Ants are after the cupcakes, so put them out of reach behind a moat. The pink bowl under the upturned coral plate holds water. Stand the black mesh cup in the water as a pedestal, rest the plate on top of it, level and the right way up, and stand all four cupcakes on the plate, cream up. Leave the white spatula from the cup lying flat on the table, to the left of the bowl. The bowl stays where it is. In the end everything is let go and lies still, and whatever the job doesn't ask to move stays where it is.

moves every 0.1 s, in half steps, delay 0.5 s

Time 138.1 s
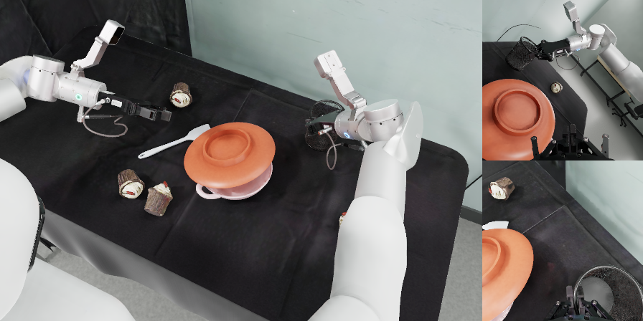C557 R539685395467572560588500548006e537633280 L462662379596517479497428431005e348633334

L486586513449482496515
L497570510454484496507
L507556506457486497500
L510534503469490498500
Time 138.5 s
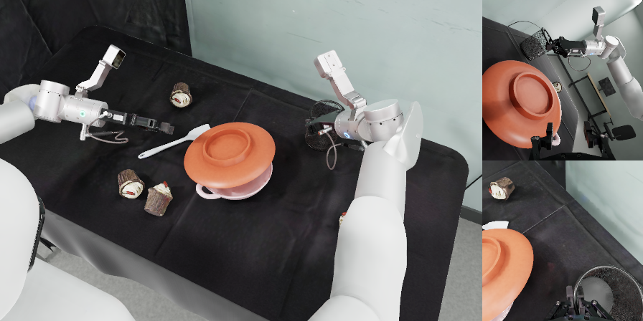C557 R539685395467572560588500548006e537633280 L458677382598509483500411454050e352639333

L508518502482494497500
L506504502492498498500
hold
hold
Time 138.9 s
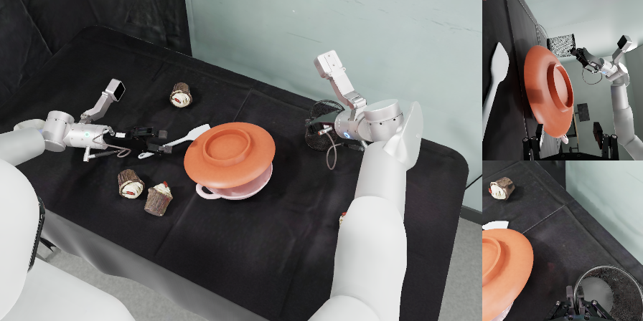C557 R539685395467572560588500548006e537633280 L456693385600503493502401488071e359646331

hold
L517500498
L534504497499498498500
L544504498
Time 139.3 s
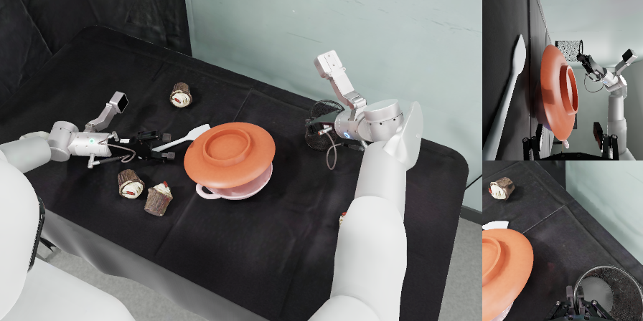C557 R539685395467572560588500548006e537633280 L457697385600502497502400499071e362649330

L546500500
L539496502
L531494502
L516496502500500500488
L505494504501500498488
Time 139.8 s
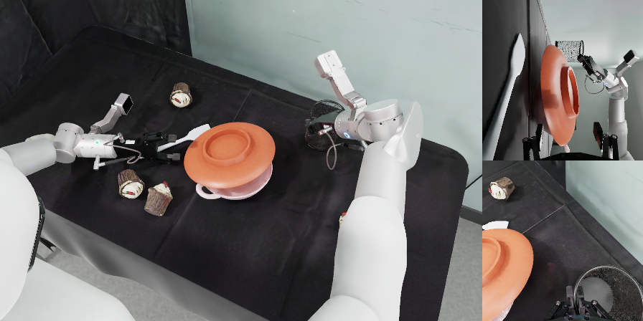C557 R539685395467572560588500548006e537633280 L461698384600501497501400500071e364650330

L501492504501500498479
L501490502500500500485
L502490501500500500478
L498492501500500500485
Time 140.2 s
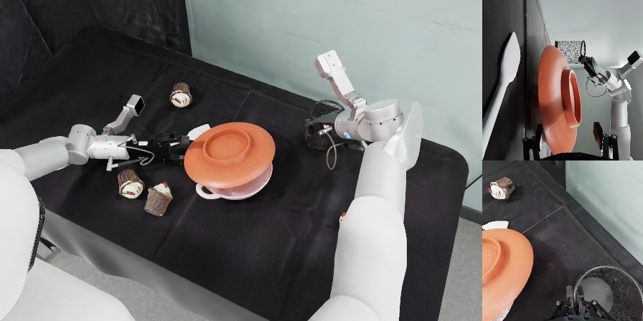C557 R539685395467572560588500548006e537633280 L468698384600501497501400500069e368652330

L498498501500500500460
L498498501500500500465
L498498501500500500479
L498502499502500501490
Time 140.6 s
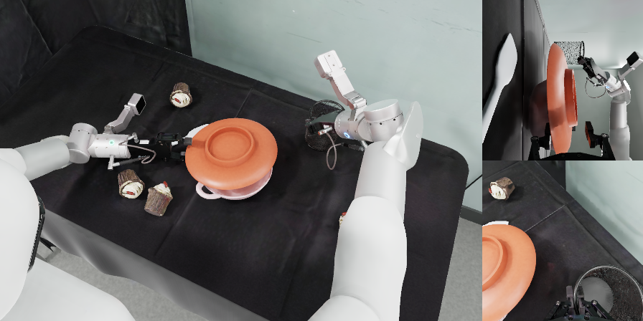C557 R539685395467572560588500548006e537633280 L468697384600500497500400500045e368651330

L498502499502500501490
L498502499500500500490
L500490500
L502478501499500496490
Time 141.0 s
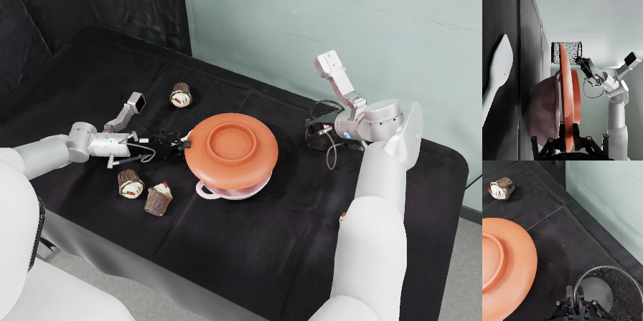C557 R539685395467572560588500548006e537633280 L468696384600500497500400501011e367651330

L508452500501500488490
L515432500500500484491
L517424498499500481492
L517426498499500479494
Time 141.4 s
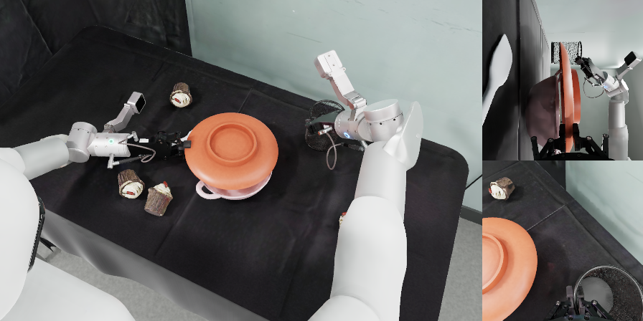C557 R539685395467572560588500548006e537633280 L468695384600500497500400500011e367651330

L515438498501500482495
L515442500501500482495
L508464500499500489495
L506482500
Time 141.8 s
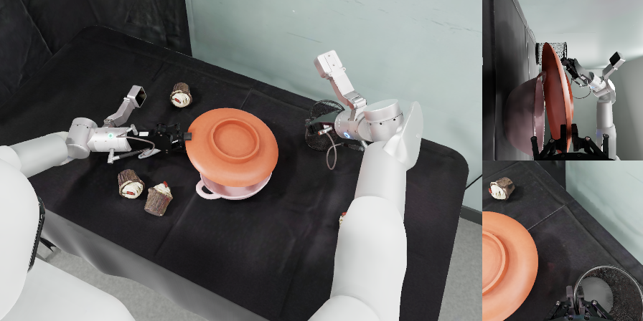C557 R539685395467572560588500548006e537633280 L470685384600492497492400500007e365651330

L504490499
L502492501
L502492501
L502492501
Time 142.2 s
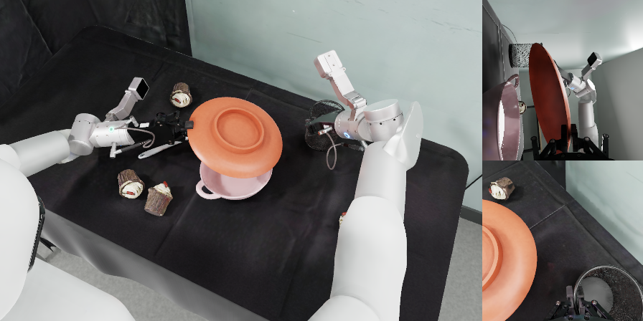C557 R539685395467572560588500548006e537633280 L472675384598482497482402501006e365651329

L502494501
L502496501
hold
hold
hold
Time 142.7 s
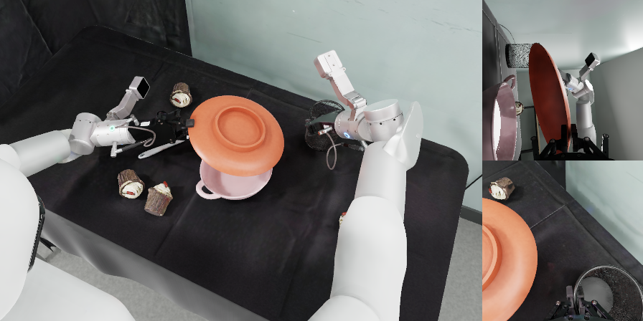C557 R539685395467572560588500548006e537633280 L473674384598481497481402501006e365651329

hold
L499492502507500504495
L498486501512502509495
R498490499 L493468504523504521495
R497480497502496501495 L492454506535506530495
R481460486502492499495 L485434510545510533495
R466448478503490497495 L480430511549512534495
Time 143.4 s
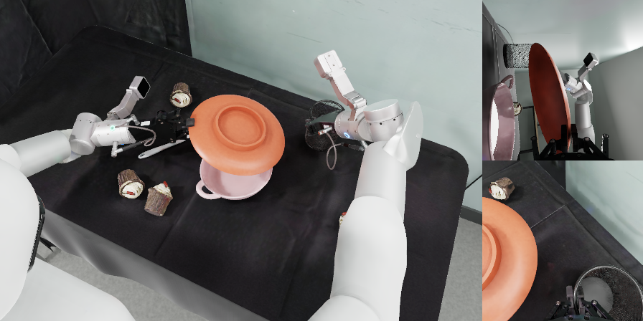C557 R539685395467572560588500548006e537633280 L473674384598481497481402501006e364650330

R445452466504486499495 L477432516549514532495
R437462458502488499495 L475434516549516532495
R431472456502490499495 L474440518550518530495
R425476457502490499495 L474442518551520526495
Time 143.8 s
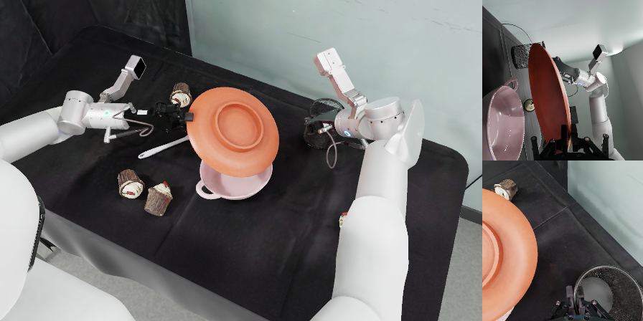C557 R538682395465572560587500550006e538634279 L472668384600499491497402482006e358645332

R423488454501490498495 L474446518551520524495e492430531
R423490456500490500495 L474450518551522524495e490426528
R421498456500492500495 L472456519552524522495
R420504458500494500495 L476458518550526522495
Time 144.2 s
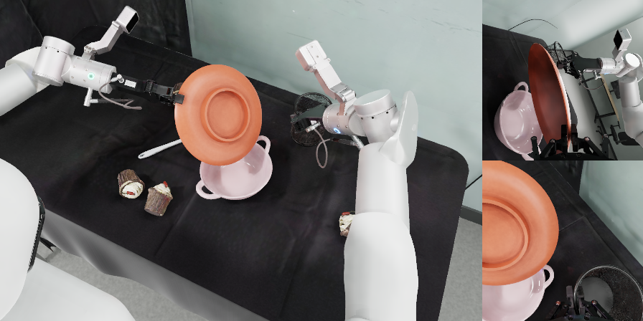C557 R527672388461571559583498556006e542636272 L468656387595528484516416449006e352633338

R418516457498494501495 L479466517551526520495
R420522459498494501495 L484468514552528516495
R425536465496494501495 L484476512550528516495
R432550469496496501495 L487482511550528514495
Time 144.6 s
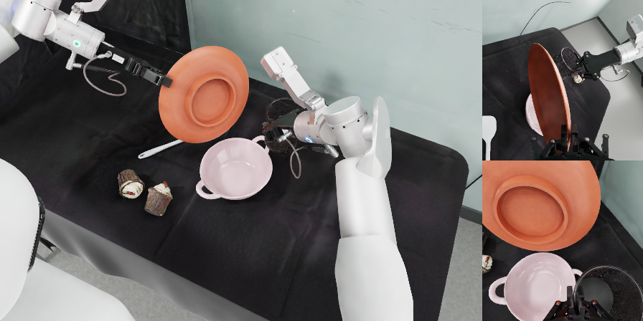C557 R511669380458571557579497562006e542641266 L462646390585551484518444419006e351620344

R456562480496498501495 L489488509553530512495
R476566487 L490494508551530512495
R493558496 L492504508552528508495
R497548497 L494510509553526504495
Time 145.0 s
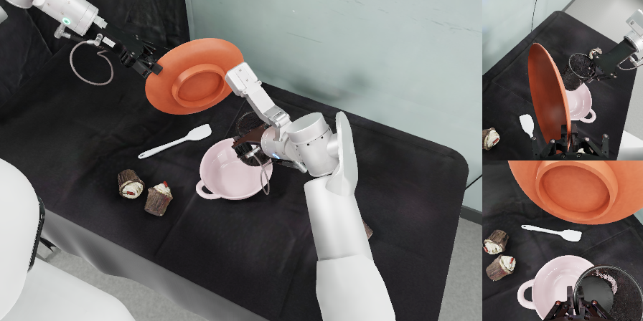C557 R496672372456571555576498564006e540647262 L458641393574567489505479402006e352610347

R497532497 L492522506555520503495
R497522497 L492530506556518499495
R499510498 L491540502556512499495
R499506498e506494502 L491544504556504499495
